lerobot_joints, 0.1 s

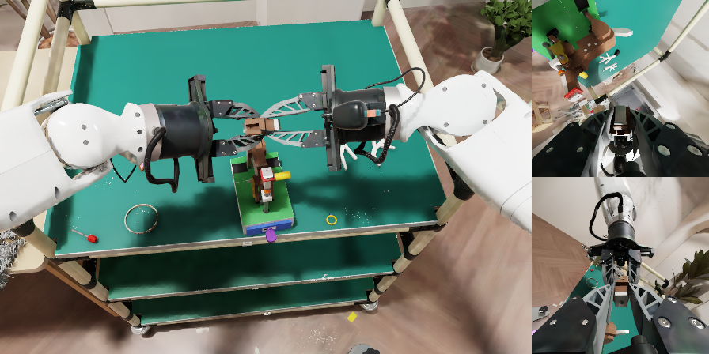R joints -20 -52 15 -59 44 -32 56, 552 -31 261, 14 96 -23, 81 2 58, 24. L joints -13 -58 40 -73 118 28 22, 565 -17 243, 30 -88 -38, 81 3 58, 24. Camera 179 6 746, 51 -5 -86, -9 -100 1
{"right_j1.pos": -20.1, "right_j2.pos": -51.6, "right_j3.pos": 15.3, "right_j4.pos": -59.2, "right_j5.pos": 44.2, "right_j6.pos": -32.4, "right_j7.pos": 55.9, "right_grip.pos": 28, "left_j1.pos": -12.8, "left_j2.pos": -58.1, "left_j3.pos": 39.7, "left_j4.pos": -73.3, "left_j5.pos": 118.3, "left_j6.pos": 28.0, "left_j7.pos": 22.1, "left_grip.pos": 28}

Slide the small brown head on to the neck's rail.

{"right_j1.pos": -19.9, "right_j2.pos": -51.7, "right_j3.pos": 15.2, "right_j4.pos": -59.2, "right_j5.pos": 44.2, "right_j6.pos": -32.1, "right_j7.pos": 56.0, "right_grip.pos": 0, "left_j1.pos": -12.8, "left_j2.pos": -58.1, "left_j3.pos": 39.7, "left_j4.pos": -73.3, "left_j5.pos": 118.3, "left_j6.pos": 28.0, "left_j7.pos": 22.1, "left_grip.pos": 44}
